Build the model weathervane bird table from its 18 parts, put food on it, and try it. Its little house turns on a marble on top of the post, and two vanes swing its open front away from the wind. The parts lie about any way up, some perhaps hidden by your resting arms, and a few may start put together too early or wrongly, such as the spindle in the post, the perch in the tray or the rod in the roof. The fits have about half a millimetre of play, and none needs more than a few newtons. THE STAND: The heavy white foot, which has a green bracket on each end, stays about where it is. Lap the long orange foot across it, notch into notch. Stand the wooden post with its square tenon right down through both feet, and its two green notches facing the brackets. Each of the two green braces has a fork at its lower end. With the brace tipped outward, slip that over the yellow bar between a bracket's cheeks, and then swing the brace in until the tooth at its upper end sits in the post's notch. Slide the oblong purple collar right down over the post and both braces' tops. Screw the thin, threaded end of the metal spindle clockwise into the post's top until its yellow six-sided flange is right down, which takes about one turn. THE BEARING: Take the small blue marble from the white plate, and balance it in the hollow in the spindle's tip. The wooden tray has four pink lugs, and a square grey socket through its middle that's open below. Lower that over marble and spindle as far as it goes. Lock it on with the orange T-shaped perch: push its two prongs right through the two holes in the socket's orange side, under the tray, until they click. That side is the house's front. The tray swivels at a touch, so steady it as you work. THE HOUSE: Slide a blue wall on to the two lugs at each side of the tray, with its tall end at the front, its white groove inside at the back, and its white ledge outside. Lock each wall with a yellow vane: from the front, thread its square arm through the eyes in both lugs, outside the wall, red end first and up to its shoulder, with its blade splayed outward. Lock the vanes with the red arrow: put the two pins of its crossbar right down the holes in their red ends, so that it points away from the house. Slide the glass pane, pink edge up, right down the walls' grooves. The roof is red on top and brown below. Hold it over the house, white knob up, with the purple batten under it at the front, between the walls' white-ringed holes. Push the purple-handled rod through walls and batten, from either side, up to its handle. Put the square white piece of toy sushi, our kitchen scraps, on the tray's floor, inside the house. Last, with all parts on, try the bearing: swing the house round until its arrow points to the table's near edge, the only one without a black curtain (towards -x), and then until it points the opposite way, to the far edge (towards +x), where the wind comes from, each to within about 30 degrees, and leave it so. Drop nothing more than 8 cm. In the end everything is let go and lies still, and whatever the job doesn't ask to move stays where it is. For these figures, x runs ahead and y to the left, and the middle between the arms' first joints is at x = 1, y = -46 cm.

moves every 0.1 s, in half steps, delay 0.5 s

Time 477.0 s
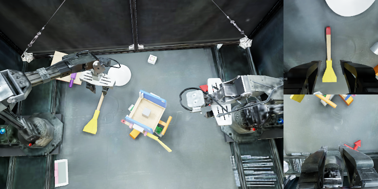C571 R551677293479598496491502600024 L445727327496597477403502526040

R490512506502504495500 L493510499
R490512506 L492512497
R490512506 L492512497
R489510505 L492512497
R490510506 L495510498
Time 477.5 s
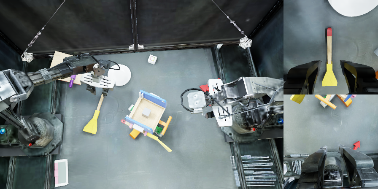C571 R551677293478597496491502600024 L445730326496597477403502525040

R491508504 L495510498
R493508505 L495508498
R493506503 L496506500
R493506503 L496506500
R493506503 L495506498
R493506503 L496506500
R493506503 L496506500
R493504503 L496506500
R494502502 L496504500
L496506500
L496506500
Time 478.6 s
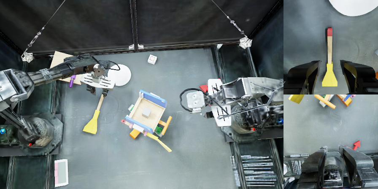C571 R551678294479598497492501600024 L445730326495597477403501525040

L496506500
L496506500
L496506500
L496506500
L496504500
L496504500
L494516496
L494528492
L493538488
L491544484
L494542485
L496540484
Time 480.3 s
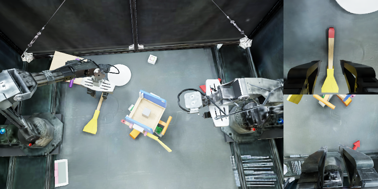C571 R550678294480598498492501600024 L444738324496597477403501524040

L495510493
L495508493497504503500
L496506495
L496506495
L498506496
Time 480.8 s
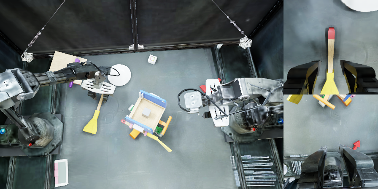C571 R550678294480598498492501600024 L443741324496597477403501524040

L498504496
L498504496
L498504496
L498504496
L498504496
L499504498
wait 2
L503500501
L505500502502500499500
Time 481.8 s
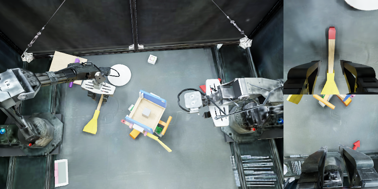C571 R550678294480598498492501600024 L443742323494597476403500524040

L505504502
L505506502
L503506503
L503506501
L501506502
L503506501
L501508502
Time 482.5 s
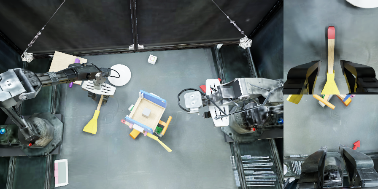C571 R550678294480598498492501600024 L443742323494597476403500525040

L500506500
L500506500
L499508498
L498508501
L497508499
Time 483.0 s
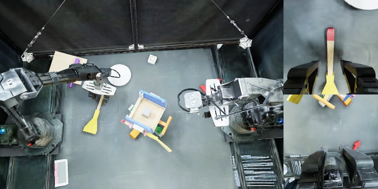C571 R550678294480598498492501600024 L443744323494597476403500525040

L500500500
hold
L500498500
L501496502
L501494502
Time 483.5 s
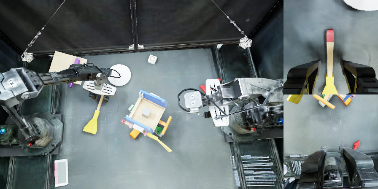C571 R550678294480598498492501600024 L444744323494597476403501525040

L501496502
L503496503
L503496503
L503496503502500499460
L504496505501500497460
L503496503501500497475
L503496503502500499490
L503496503502500499490
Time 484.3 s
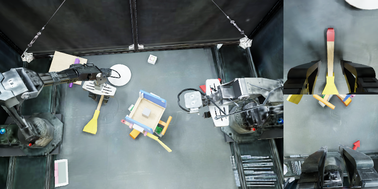C571 R550678294480598498492501600024 L443744323494597476403500525040

L503496503502500499490
L503496503
L503496503
L503496503
L503496503
L503496503
L503496503
L503496503
L503496503
L504496505
L504496505
L504496505
L503496503
L503496503
L504496505
L504496505
L503496503
L504496505
L503496503
L504496505
L504496505
L502496504
L504496505
L504496505
L503496503
L504496505
L504480505
L503466503
R494498502495504498517 L510438503501502493490
R491494504489510494517 L516418502504504490490
R480490508478520488509 L536398494505520476490
R472482511470528484500 L551386483507534465490
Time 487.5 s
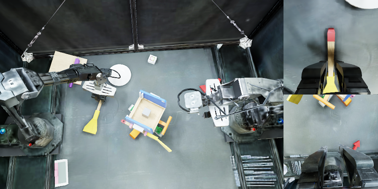C571 R550678294480598498492501600024 L443744323493597475403500526011

R462478518459536480500 L564376476510544455490
R457472518453544474500 L570370471512548450490
R450468521445550471500 L572366470514550449490
R447464519442552470500 L571366468514552449490
R447462519440550471500 L572366470515552448490
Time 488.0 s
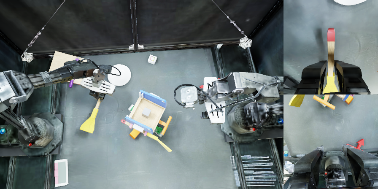C571 R547677295485598488504512599040 L447728321500597477407509537011

R447460518438550471500 L571364468517552447490
R447458518437548472500 L570362469519552447490
R445456518437548472500 L571362467521552446490
R444456521435546473500 L571360467523550445490
R443452519434544475500 L570360465525550444490
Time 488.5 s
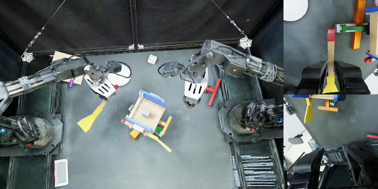C571 R536671300494589454546543577040 L461702314526594479438533571011

R445452523433542478500 L567360464527552444490
R445450523431542481500 L568358466527550444490
R445450523432540482500 L566360466527548445490
R446452522431538485500 L564368467528546447490
R449456519435532488500 L560384467525542451490
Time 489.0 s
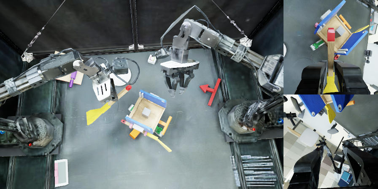C571 R523664306487559421581553526040 L475676307550583476487534593011

R454460519440530490500 L555392471523536456490
R461464516448524493500 L547406476519530462490
R467466516455522495500 L541416479518526465490
R476474499470514500500 L534432482514520471490
R480480482481508501500 L528442484511516474490
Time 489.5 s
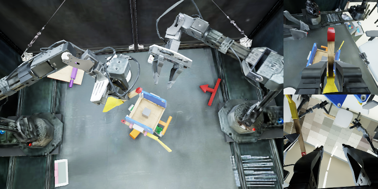C571 R510656311465519408589538474040 L489649299569566469534509594011

R488486477490502502500 L521454487507512480490
R495488472 L515462489505508485490
R501488480 L508474494503504490490
R505488485 L505480496500502494490
R506488489 L504486498
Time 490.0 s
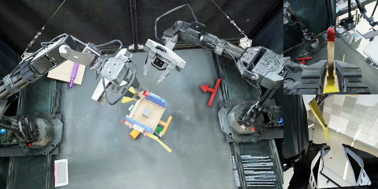C571 R502651314451495413584524451040 L497634295576554463551486585011

R506490489 L503486497
R506488489 L504486498
R505488487 L502486499
R506490489 L502486499
R506490489 L502486499
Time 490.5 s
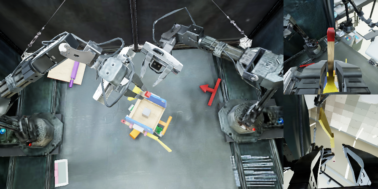C571 R500651312451494413584523451040 L498631295577552462554482582011

R506488489 L502486499
R506488489 L502486499
R506488489 L502486499
R506488489 L502490499
R506488489 L503494501
R507490491 L501496502
R507488491
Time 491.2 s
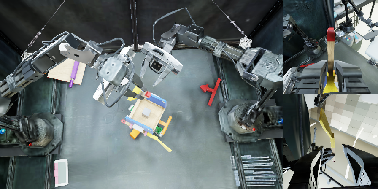C571 R500651312451494413584523451040 L498631294577551461554481582011

R507488491
R507490491
R507490491
R507490491
R507488491
R505488491
R505490491
R506490493
R507490495
R508490492
